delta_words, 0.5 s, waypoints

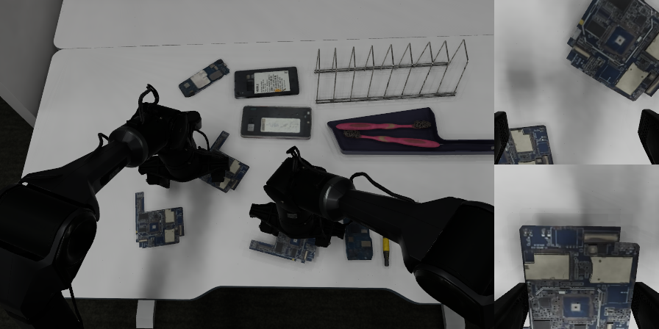R 28 814 232, 5 100 -4, 96 -6 -29, 74. L -172 800 340, 1 100 2, 100 -1 1, 94. Camera 858, -7 91 42, 100 8 0

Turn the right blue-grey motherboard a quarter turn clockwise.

R left 9 down 27 near 2 tipaway 2 cw 14 tipleft 2 close 10 L right 42 down 1 away 42 tipnear 1 ccw 51 tipleft 1 close 1
